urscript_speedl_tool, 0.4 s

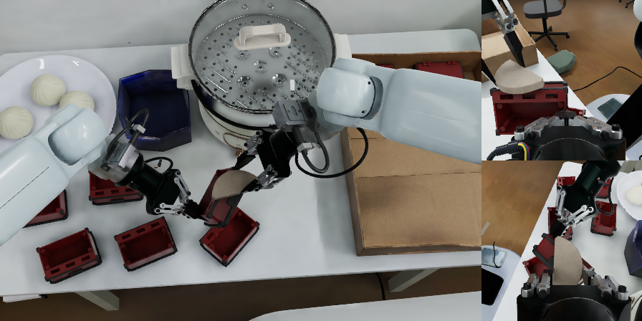R 0 907 347, -55 82 -16, -30 -2 95, 45. L -67 965 289, 70 65 -31, -43 3 -90, 3. Camera 1094, 0 92 39, 100 0 0

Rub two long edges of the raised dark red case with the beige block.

speedl(in_tool([-0.015, 0.025, -0.011, 0.00, 0.00, 0.00]), a=5) # right
rq_move(255) # right
speedl(in_tool([-0.001, 0.001, 0.000, 0.00, 0.00, 0.00]), a=5) # left
rq_move(255) # left
